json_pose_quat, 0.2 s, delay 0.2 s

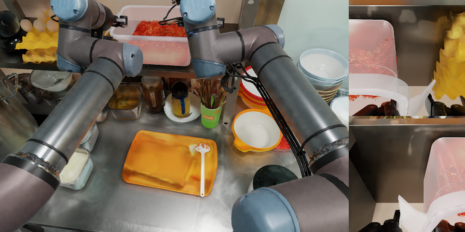R 723 -34 478, 76 -8 -65, 10 100 -1, 44. L 755 264 474, 76 -7 -64, 9 100 0, 45. Camera -16 7 957, 60 6 -80, 4 -100 -5
{"right": {"position": [0.723, -0.034, 0.478], "rotation": [0.418, 0.042, 0.907, -0.023], "gripper": 0.044}, "left": {"position": [0.755, 0.264, 0.474], "rotation": [0.421, 0.042, 0.906, -0.020], "gripper": 0.045}}

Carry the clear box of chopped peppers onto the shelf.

{"right": {"position": [0.732, -0.033, 0.481], "rotation": [0.421, 0.042, 0.906, -0.021], "gripper": 0.005}, "left": {"position": [0.763, 0.263, 0.473], "rotation": [0.420, 0.043, 0.906, -0.020], "gripper": 0.005}}
